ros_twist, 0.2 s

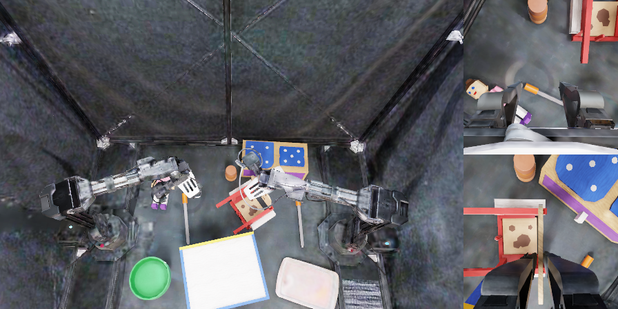R 141 -124 212, 24 7 -97, 56 -82 8, 5. L 161 130 189, 12 -15 -98, -82 -57 -1, 56. Camera -231 -23 1260, 43 1 -90, 2 -100 0

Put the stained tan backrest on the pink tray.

right_twist: {linear: {x: -0.001, y: 0.002, z: 0.041}, angular: {x: 0.00, y: 0.00, z: 0.00}}
right_gripper: {position: 0.000}
left_twist: {linear: {x: 0.000, y: 0.000, z: 0.000}, angular: {x: 0.00, y: 0.00, z: 0.00}}
left_gripper: {position: 0.056}
